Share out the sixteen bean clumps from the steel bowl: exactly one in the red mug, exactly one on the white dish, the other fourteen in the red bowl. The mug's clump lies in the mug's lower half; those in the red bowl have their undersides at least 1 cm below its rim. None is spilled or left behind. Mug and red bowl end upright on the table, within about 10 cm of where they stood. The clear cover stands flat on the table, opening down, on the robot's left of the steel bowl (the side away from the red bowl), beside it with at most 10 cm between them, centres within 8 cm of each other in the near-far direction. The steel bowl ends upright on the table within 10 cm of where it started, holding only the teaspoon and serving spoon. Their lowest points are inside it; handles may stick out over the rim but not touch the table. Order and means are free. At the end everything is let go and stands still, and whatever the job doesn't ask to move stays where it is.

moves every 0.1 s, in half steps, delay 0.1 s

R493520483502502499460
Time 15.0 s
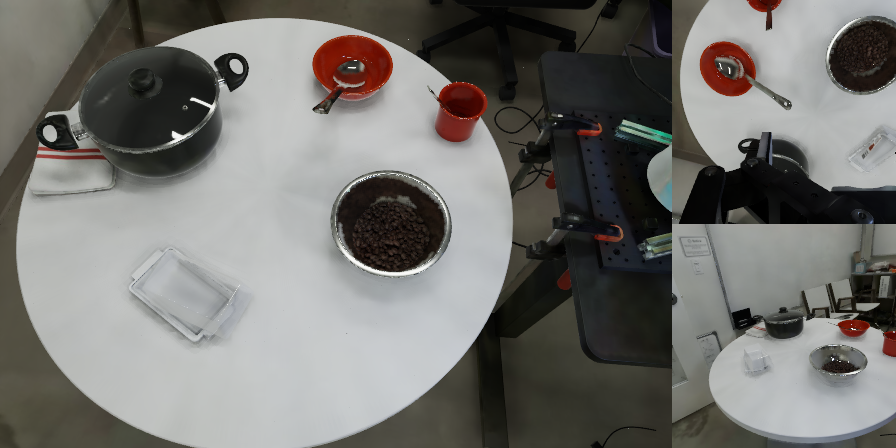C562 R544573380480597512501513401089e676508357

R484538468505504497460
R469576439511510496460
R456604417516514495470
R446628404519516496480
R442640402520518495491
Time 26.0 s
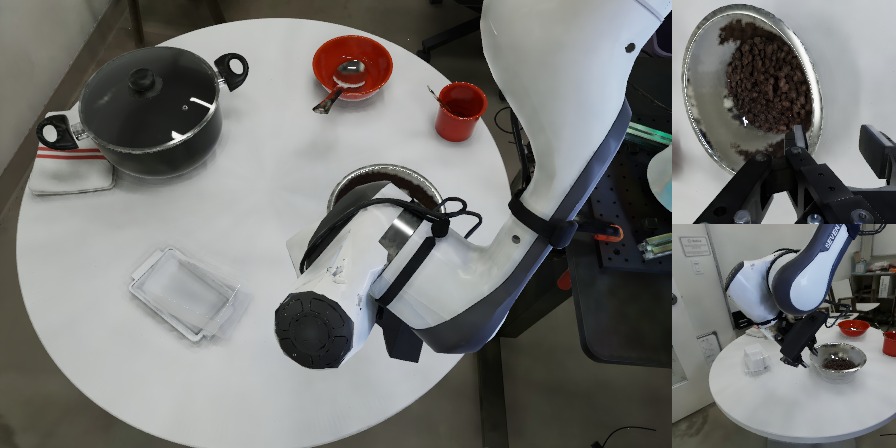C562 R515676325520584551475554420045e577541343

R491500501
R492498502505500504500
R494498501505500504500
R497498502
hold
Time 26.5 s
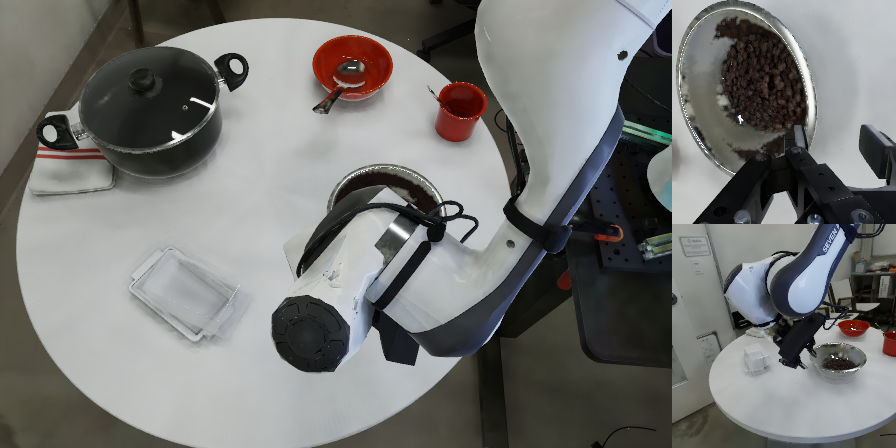C562 R514676325519584551474554420045e577542343

hold
hold
hold
hold
hold
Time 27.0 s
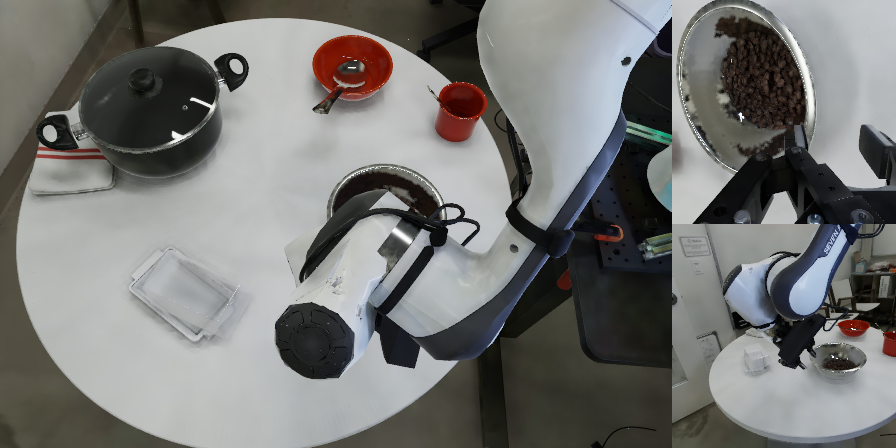C562 R514677325518583552473555421045e577543342

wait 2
R504516511
R508532521
R511552531
R513564534
R514568531
R515564530
R516550523
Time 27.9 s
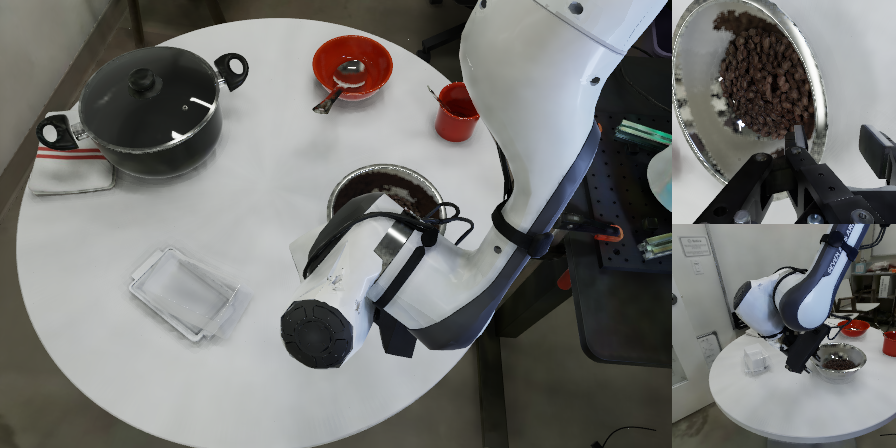C562 R515686332519582554474557422045e575547343

R513538518494498501500
R510524508494498501500
R506512503494500501500
R506506499494500501500
R506504499494500501500
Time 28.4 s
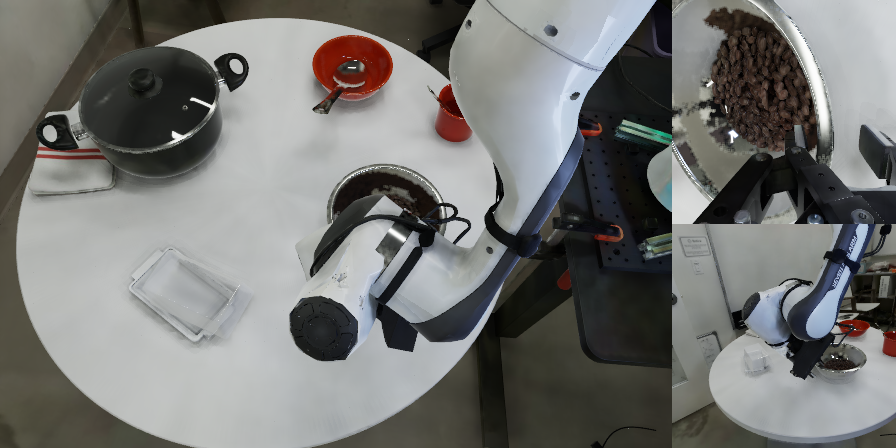C562 R516691334519582554474558422045e573549343

R506504499494500501500
R506504499494500501500
R507502500494500501460
R505500501497500502460
R505496501498500501460
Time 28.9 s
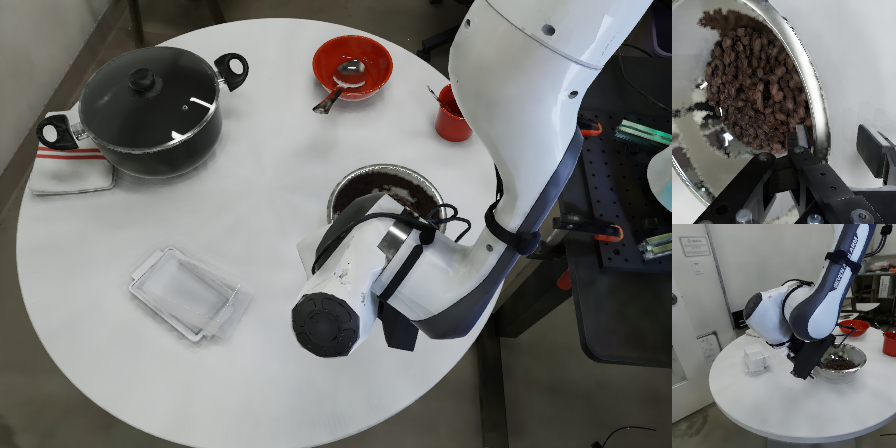C562 R517692334519583553474556421031e573549344

R503494498498500501469
R501494495498500501479
R501496495498500501490
R501496497500500500491
R500498500502500499491
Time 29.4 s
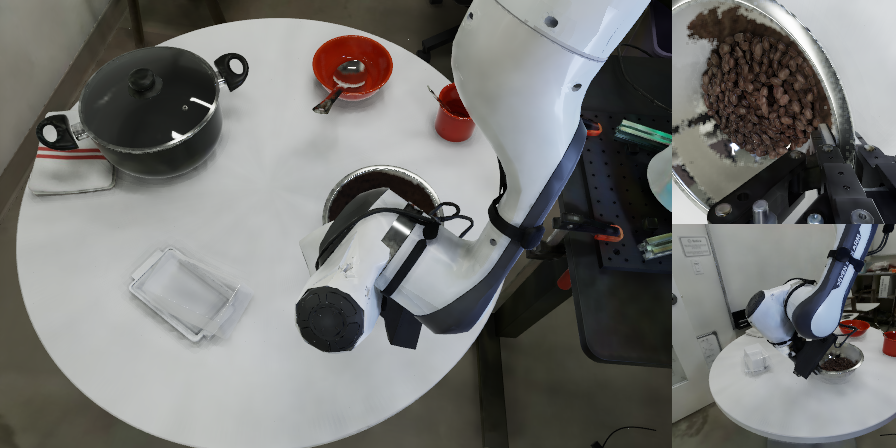C562 R517691334518584552474555421010e574548344

hold
hold
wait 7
R499472503
R498444501
R498404501
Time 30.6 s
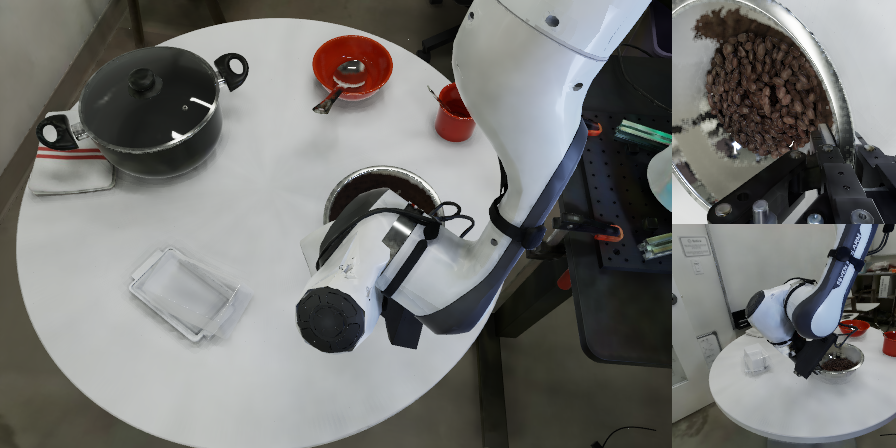C562 R517691334518583552474555421010e574547344

R500370500
R500350512
R500344523
R489356548488500500491
R477374567482502501491
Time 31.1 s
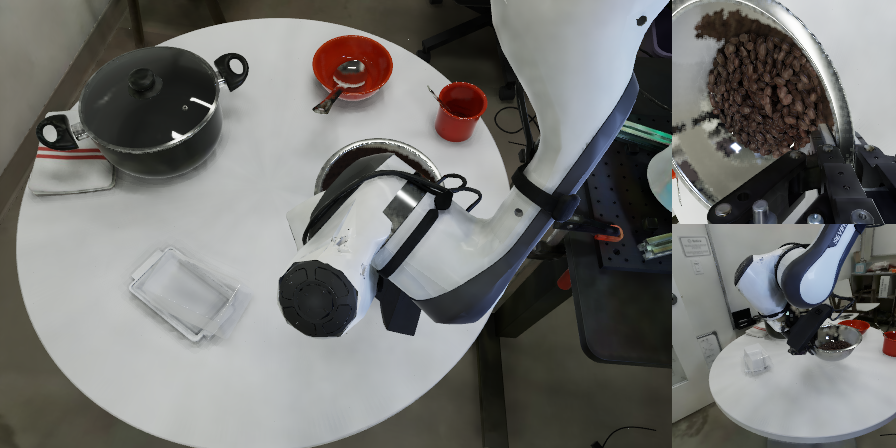C562 R513669335517583553472556422010e580536346

R465396587478504501491
R455414598476504502491
R449430599473504505491
R443440596472504507491
R439448594468508512491
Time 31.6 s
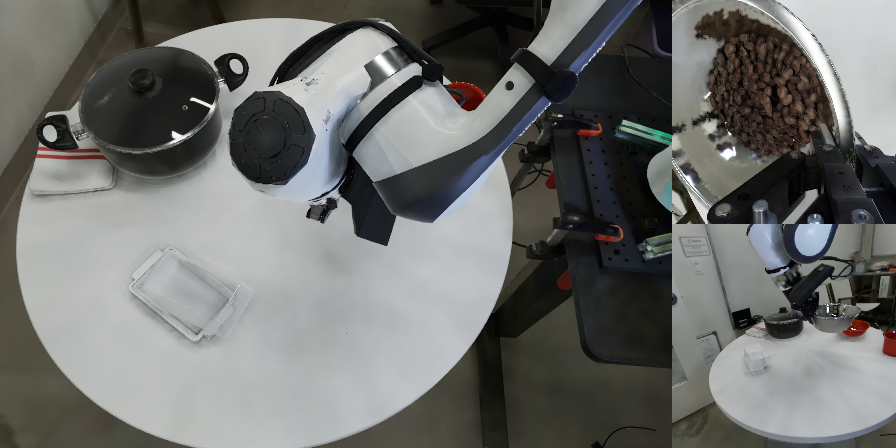C562 R504650354518589542466546418010e588525357

R433450592463512517491
R427452596461514520491
R422454601460516523491
R422458601460516523491
R422462597463518524491
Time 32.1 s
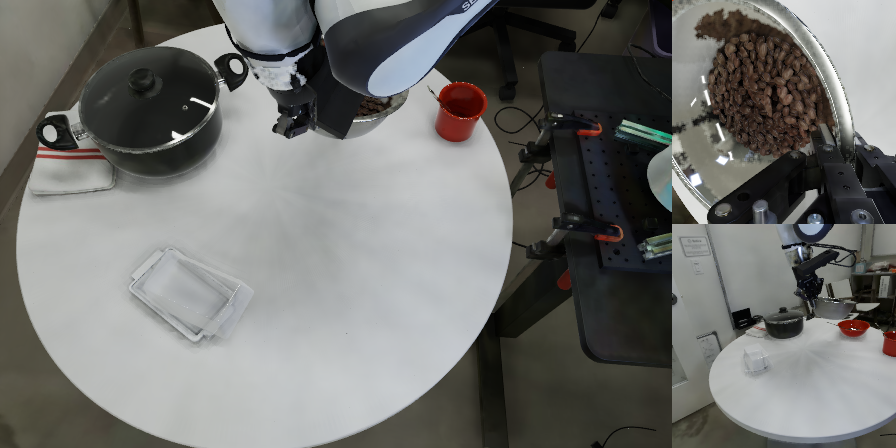C562 R494642374513597520452524416010e592523368

R425472593464518526491
R425480590465518527491
R425496590466520529491
R426508592467522531491
R427522594468524533491
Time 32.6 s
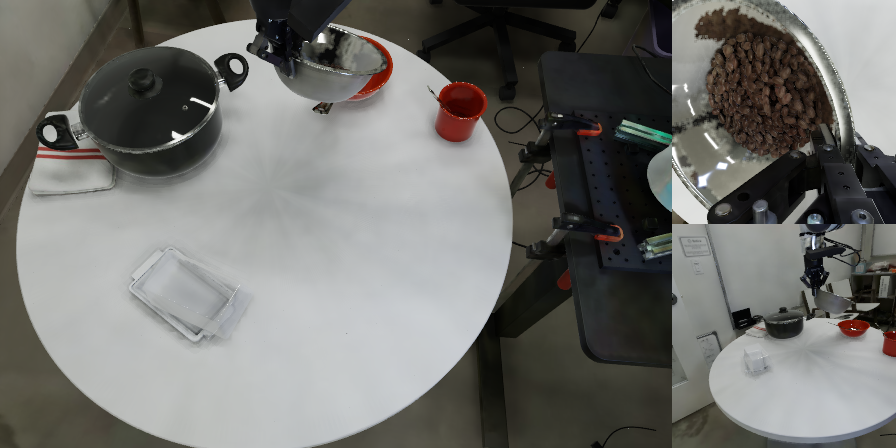C562 R486638390503600501439503421010e593523377

R429530593470524532491
R434532585470524532491
R435530580473522532491
R441522565478518529491
R447516552482514524491
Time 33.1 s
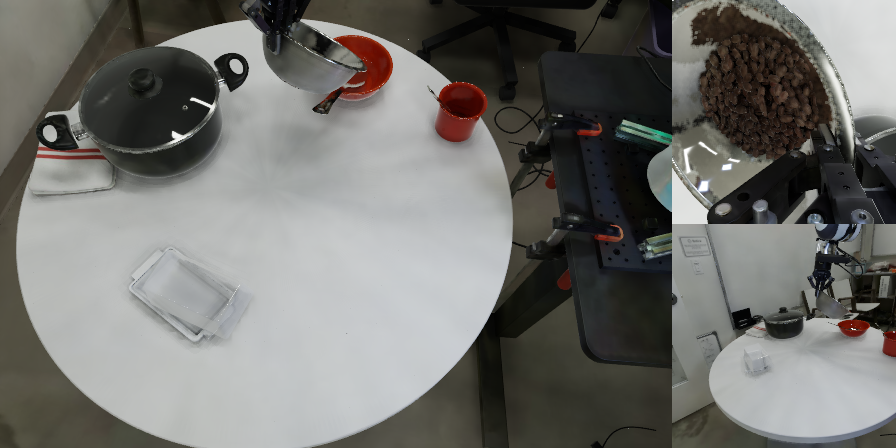C562 R479644407486597483427478435010e592529388

R456506532490508518491
R462498518495504515491
R464494510498502513491
R467492508498500513491
R470494508499500510491
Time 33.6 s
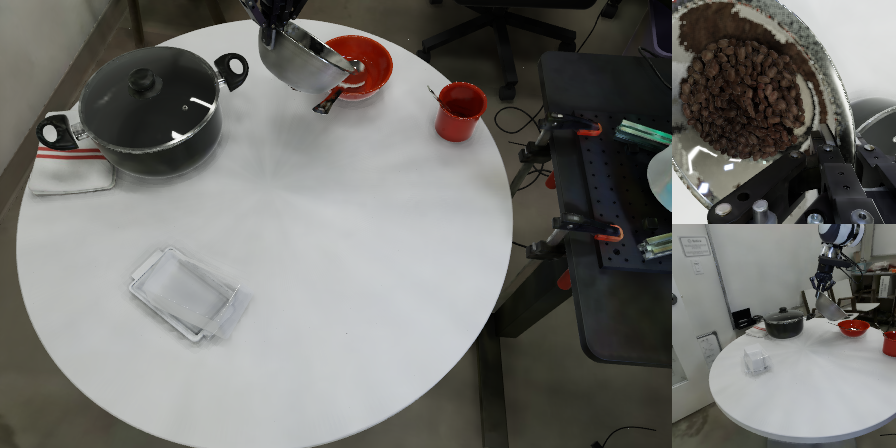C562 R477645410481596479426472439010e592531392

R472496512499500510491
R478498513501500509491
R484500509500500507491
R491502505
hold
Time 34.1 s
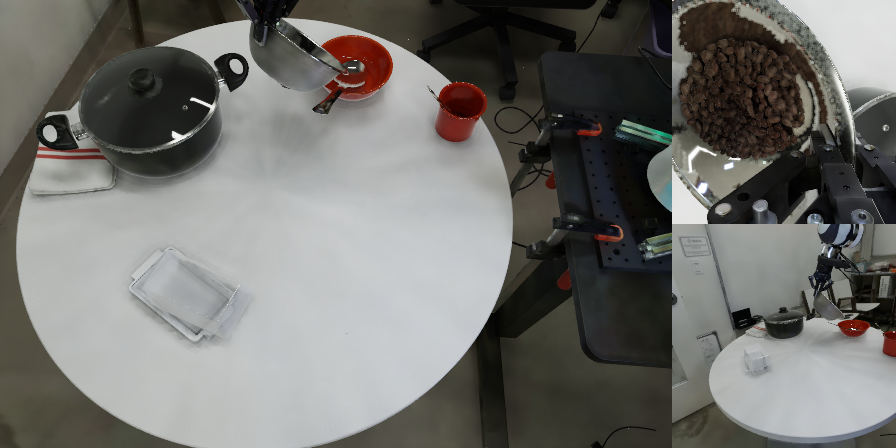C562 R474645412477595479427469439010e591532393

hold
hold
R502498499
R503498498
hold
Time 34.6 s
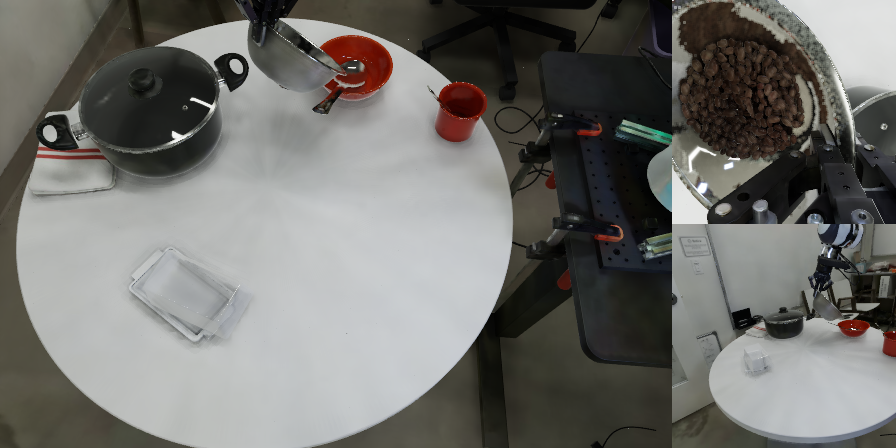C562 R473645411476595479428468439010e592532394

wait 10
R516498511494502506491
R528498521489502513491
R542500531485502518491
R553502539484500521491
R554500538484500521491
R554500533484500523491
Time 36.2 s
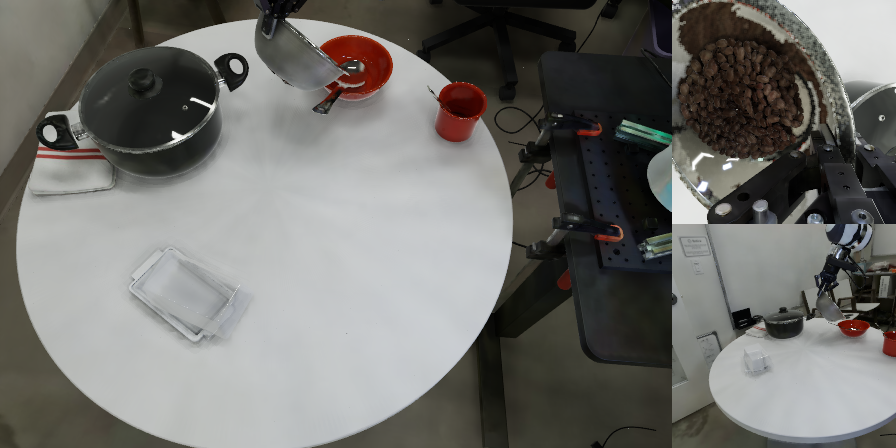C562 R477645416467590471430457443010e597531398

R548498527484500523491
R544496523484500523491
R539496519485500522491
R532494519487500521491
R529494518486500520491
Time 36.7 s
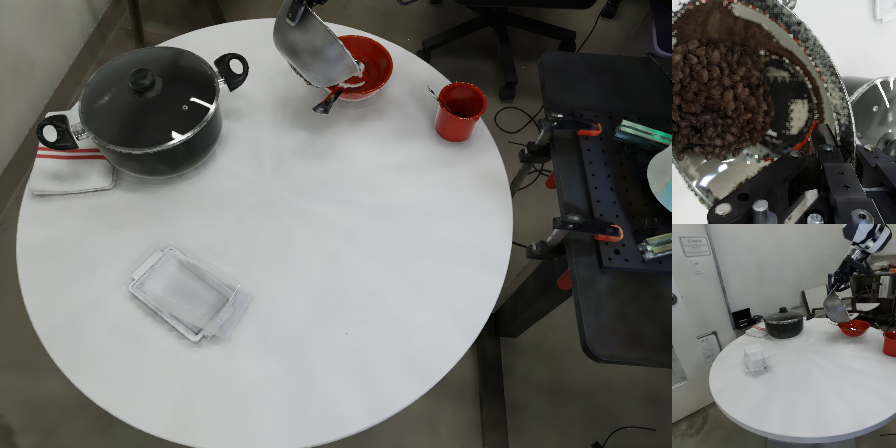C562 R487645423454581462437441449010e606530407

R524494518486500520491
R520494518485500518491
R517496518485500518491
R516494516483498519491
R516492516482498520491
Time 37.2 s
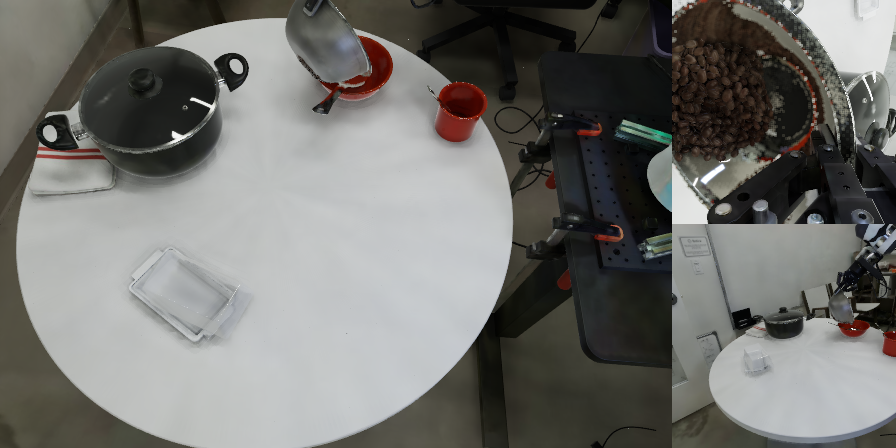C562 R493645428445572457444430455010e615531413

R515490514480496521491
R514488515478496522491
R514488515478496522491
R514486515477496525491
R515486517477498525491
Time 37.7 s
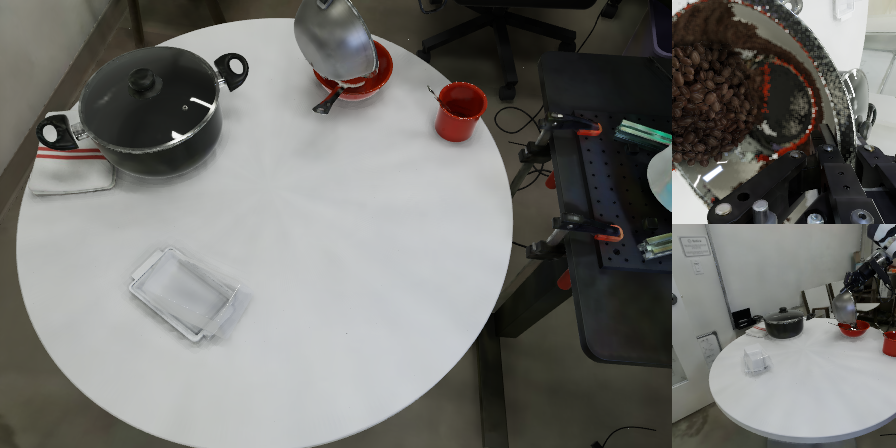C562 R499644432438561451452421462010e622534419

R514484520477498525491
R515484521477498525491
R515484521476496526491
R513482522477498528491
R511482526477498528491
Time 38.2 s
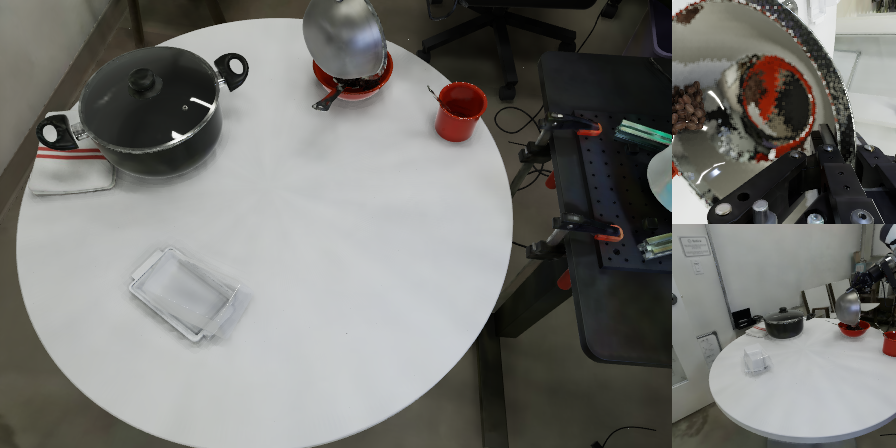C562 R505644435432549445462413470010e630538425

R506482526478498527491
R503482526480498526491
R496482521484498521491
R489484513489498516491
R484484509491498512491
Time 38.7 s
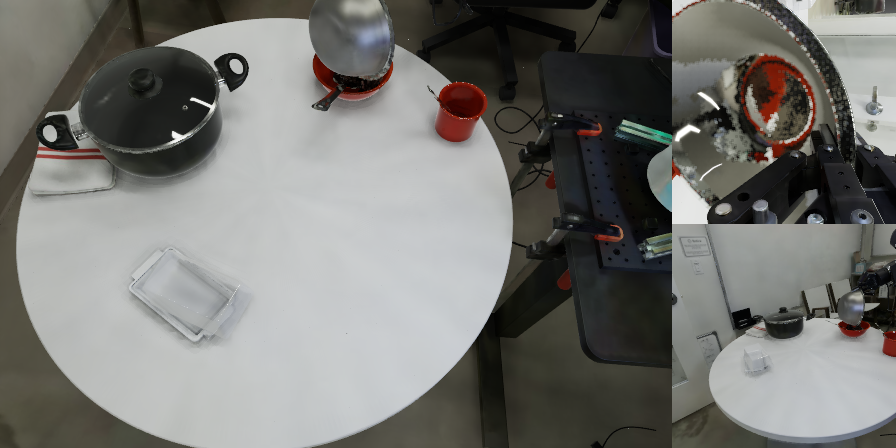C562 R509643439428538442470407477010e635543429

R482484506492498510491
R484484505493498509491
R485486506492498507491
R489490509494500506491
R492496507496500505491
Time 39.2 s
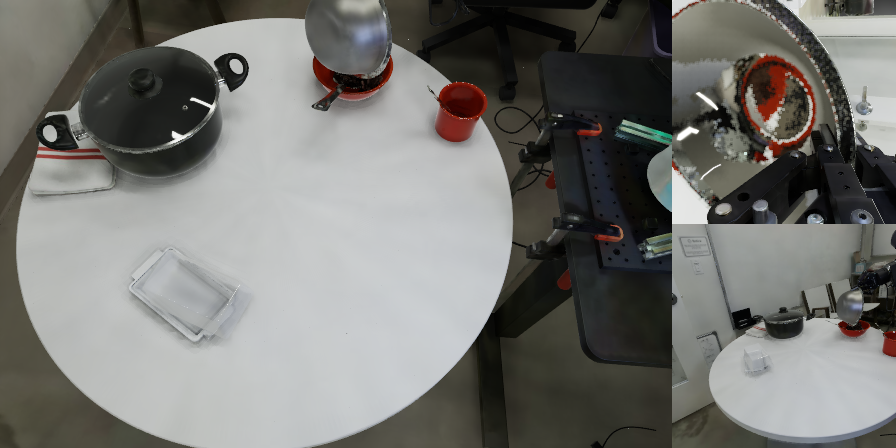C562 R507641439427535441473406478010e635544430

R495500503
hold
hold
hold
hold
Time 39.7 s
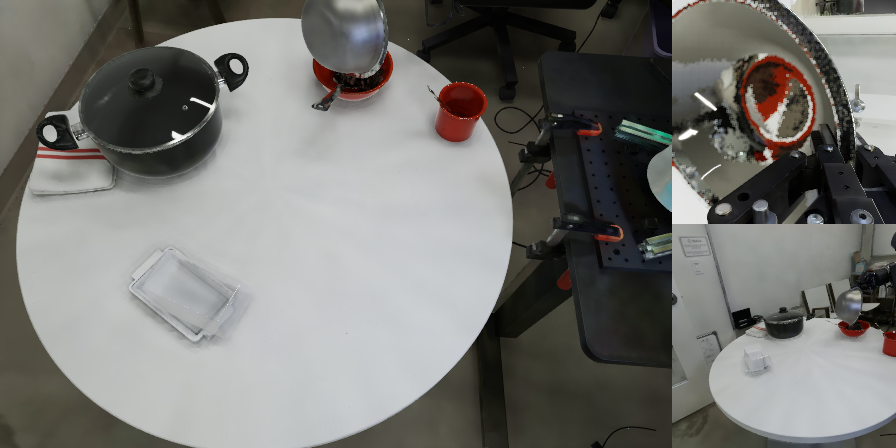C562 R506641440427532440475405481010e635546431

hold
hold
hold
hold
hold
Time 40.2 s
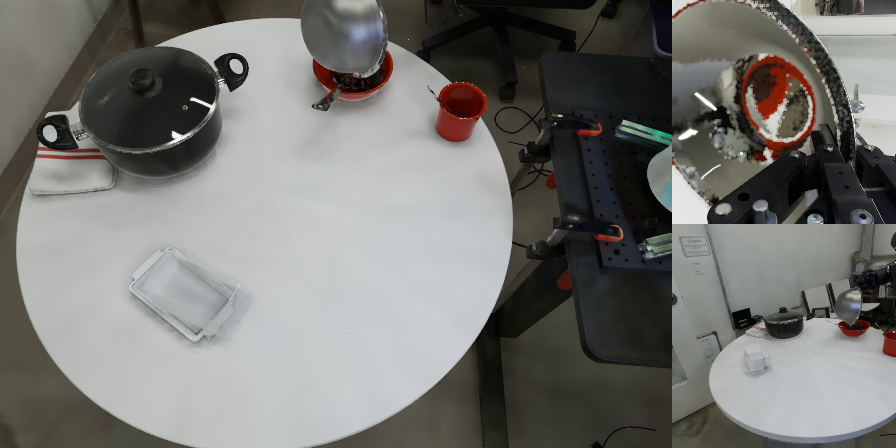C562 R506641439427532440475405480010e635546431

hold
R486496485511500487491
R469492472519500477491
R444486447532500460491
R425480428544500444491
R418476416551500433491
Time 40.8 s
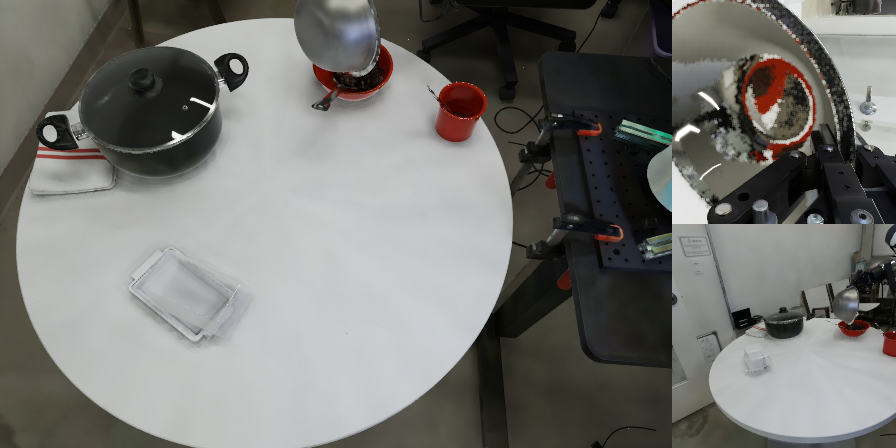C562 R499640435431544443466410472010e627540424

R419474417556502430491
R421472421559506431491
R421470428559508435491
R436472426559504442491
R453480423558498448491
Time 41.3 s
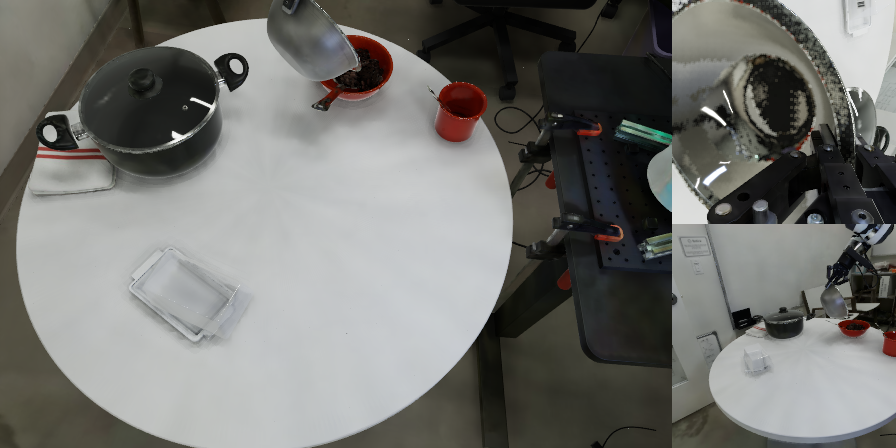C562 R482634415461584463437446444010e607526401

R488494412553486453491
R517504407550478455491
R544514398549472457491
R559520387549470457491
R569528381550470464491
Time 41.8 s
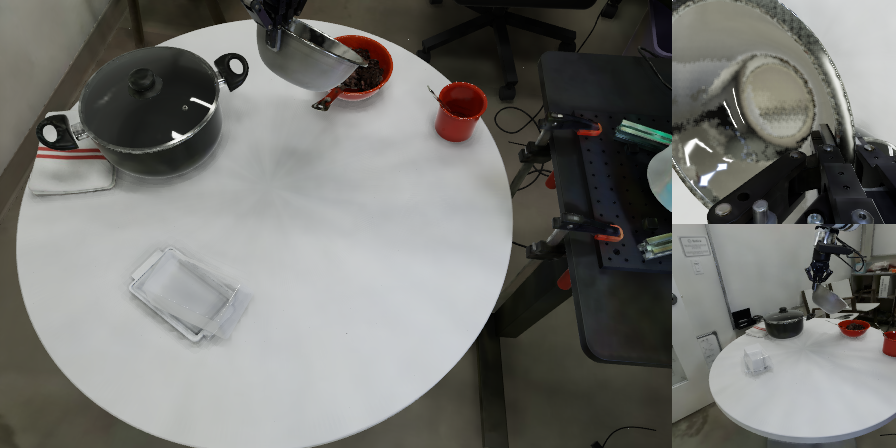C562 R483634392491599489440486421010e598521382

R578534376551472468491
R585542376549476473491
R591546378549478476491
R592550384548478479491
R591554386548476479491
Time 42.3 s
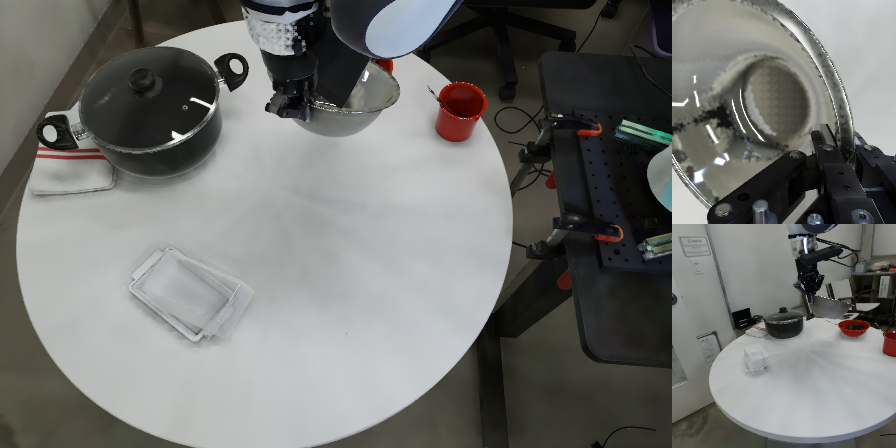C562 R496641365509598518457520412010e595520367

R586562394540482486491
R578570399533488490491
R571586407528492493491
R568596414524494493491
R561606422524494493491
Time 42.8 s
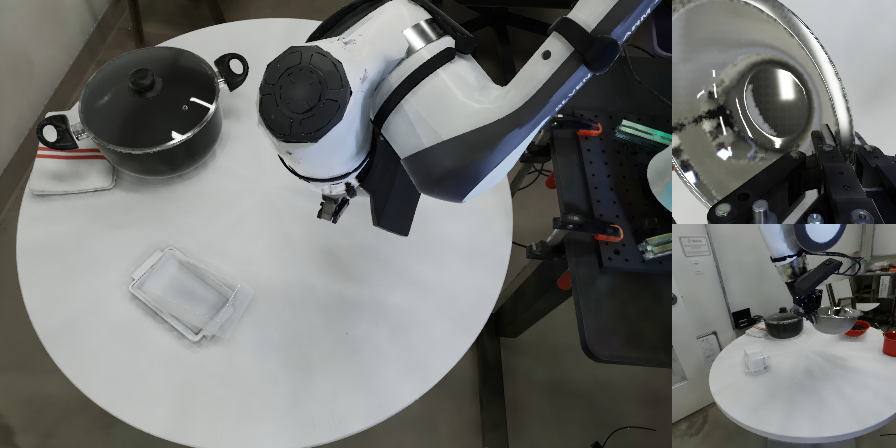C562 R511652342515591538468540414010e592522355

R557612427525494495491
R541622448520496498491
R525630464513498499491
R505624485508500502491
R488620495
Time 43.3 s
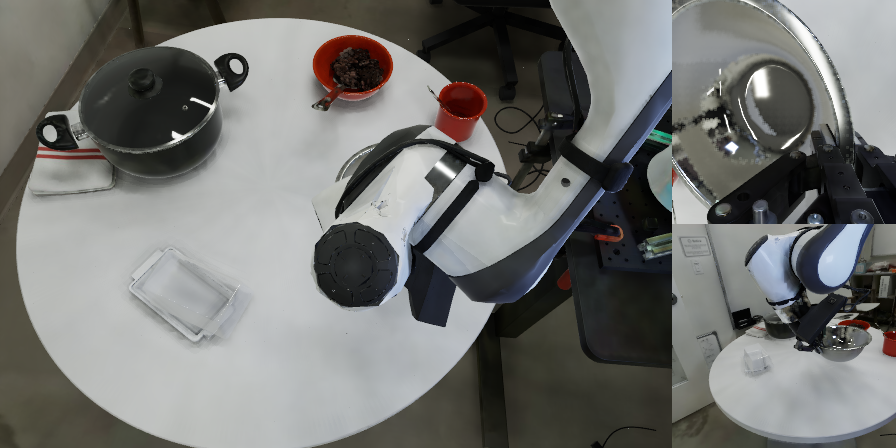C562 R522670331517587546472550418010e585530347

R481604499
R481588499
R484574496
R486566492
R488550491
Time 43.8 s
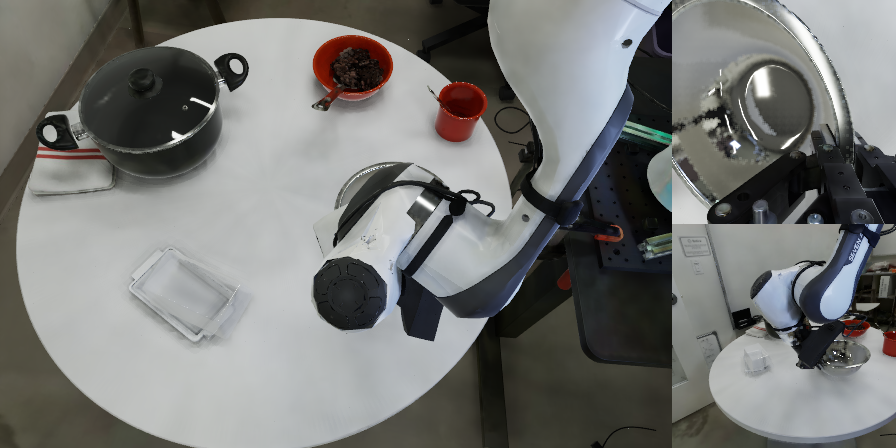C562 R521685332518586547472550418010e578539345

R489536493
R489526493
R490520494
R491520496
R493520495
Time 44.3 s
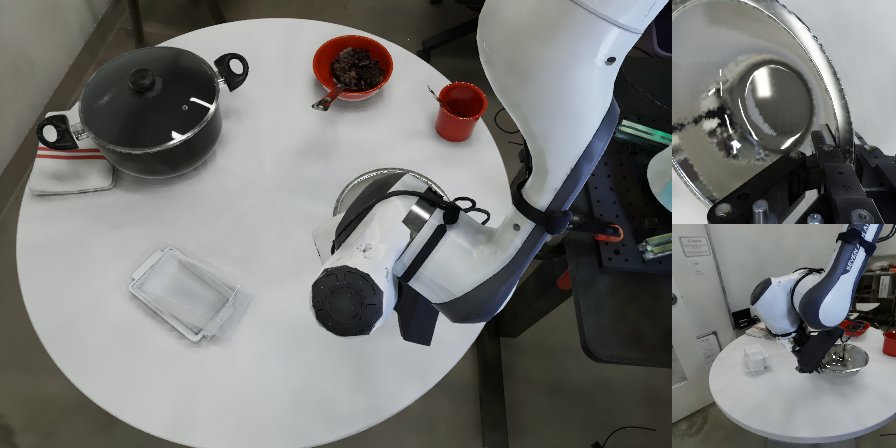C562 R521687332518587547472550418010e577542345

R495518496
R498514497
R497508499
hold
hold
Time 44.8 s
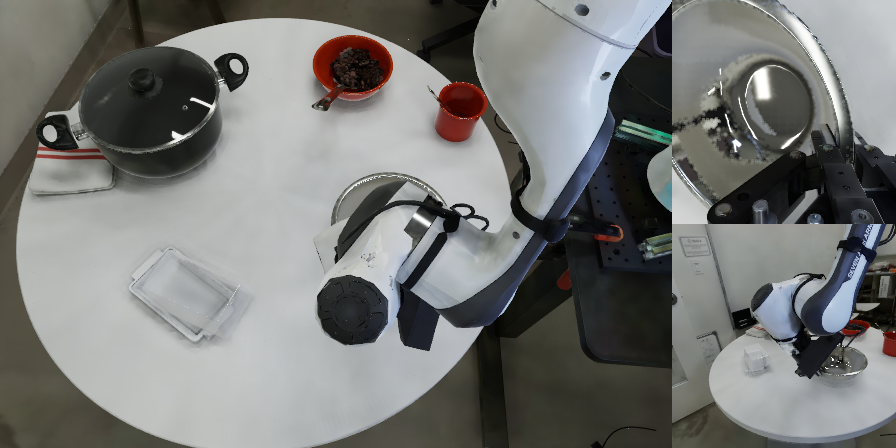C562 R520690331515587548471550418010e576543344

hold
hold
hold
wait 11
R503498501499500498536
R503498501499500498536
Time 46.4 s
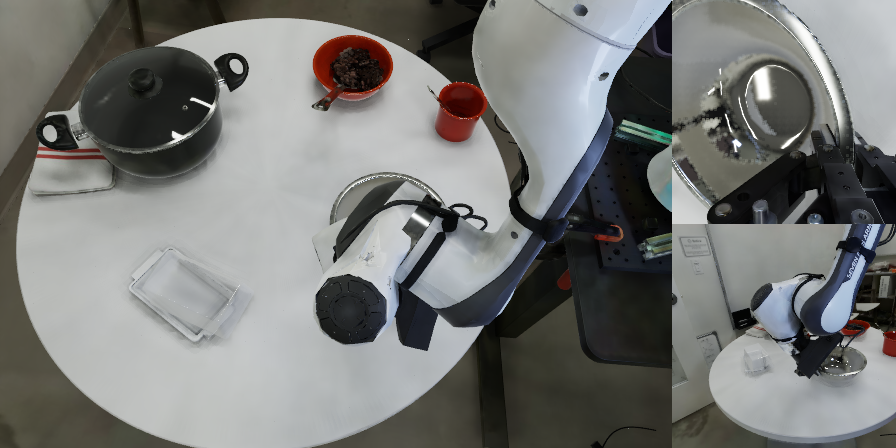C562 R519690331515587548471550418010e576543344

R503498501499500498535
R503498501499500498525
R504498500499500498515
R504500500499500498505
R504500500
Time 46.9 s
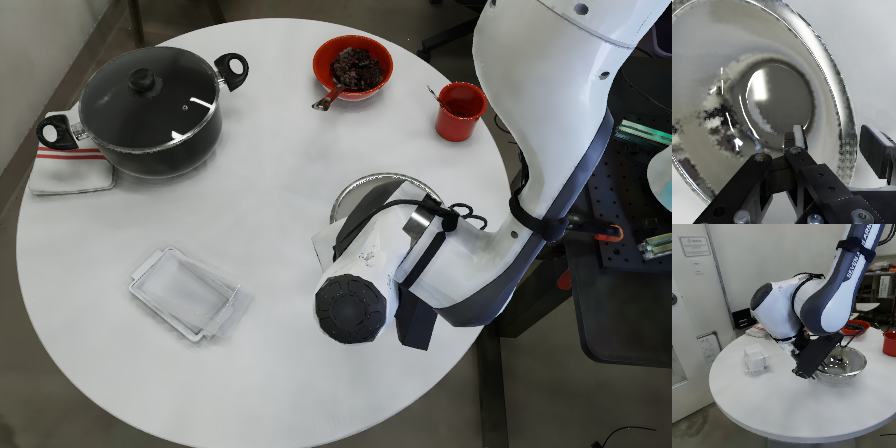C562 R519690331515587548471550418046e576543344

R504500500
R504500500
R504500500
hold
hold
hold
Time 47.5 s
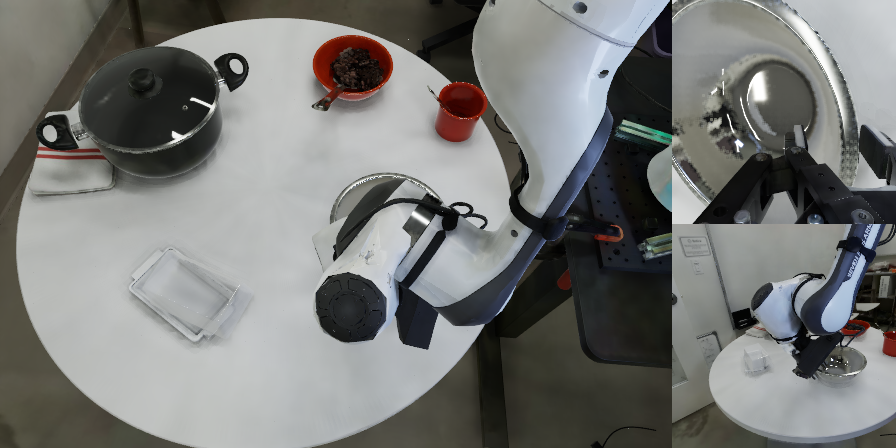C562 R520690331516587547471550418045e576543344

R496476486
R492456475
R472432463500500500540
R454418457501500502540
R409432463493500511540
R372456468484500521531
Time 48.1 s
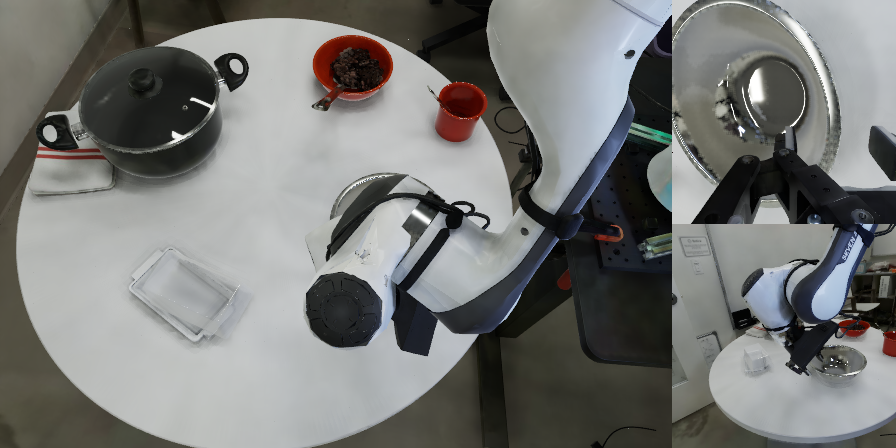C562 R515679325514588545471547417068e578540344

R346480479478502527521
R329500484473502530511
R318510486469502534500
R313518485467502538500
R316524483463502540500
